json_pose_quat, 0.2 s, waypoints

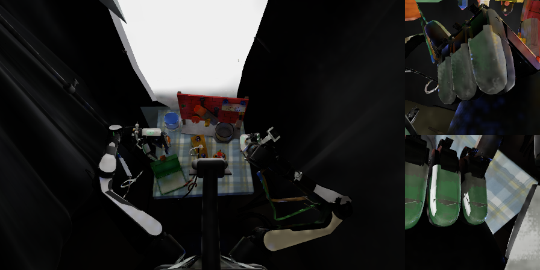R 371 -265 205, -9 -66 -74, -59 -57 58, 31, tips 49 106 69, 59 57 79, 27 85 -5, 45 78 -12, 57 81 -32. L 367 218 119, -85 -53 -9, 53 -85 0, 43, tips 36 -108 74, 40 -42 81, 18 -76 6, 34 -76 -8, 48 -75 -21. Camera -30 3 1076, 47 2 -88, 1 -100 -1
{"right": {"position": [0.371, -0.265, 0.205], "rotation": [0.352, 0.882, -0.305, 0.073], "gripper": 0.031, "thumb": [0.049, 0.106, 0.069], "index": [0.059, 0.057, 0.079], "middle": [0.027, 0.085, -0.005], "ring": [0.045, 0.078, -0.012], "little": [0.057, 0.081, -0.032]}, "left": {"position": [0.367, 0.218, 0.119], "rotation": [0.187, 0.709, 0.201, -0.650], "gripper": 0.043, "thumb": [0.036, -0.108, 0.074], "index": [0.040, -0.042, 0.081], "middle": [0.018, -0.076, 0.006], "ring": [0.034, -0.076, -0.008], "little": [0.048, -0.075, -0.021]}}

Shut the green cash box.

{"right": {"rotation": [0.352, 0.882, -0.305, 0.071], "gripper": 0.037, "index": [0.059, 0.058, 0.079]}, "left": {"position": [0.365, 0.216, 0.104], "rotation": [0.186, 0.708, 0.202, -0.651], "gripper": 0.049, "thumb": [0.036, -0.107, 0.074], "index": [0.040, -0.043, 0.081]}}
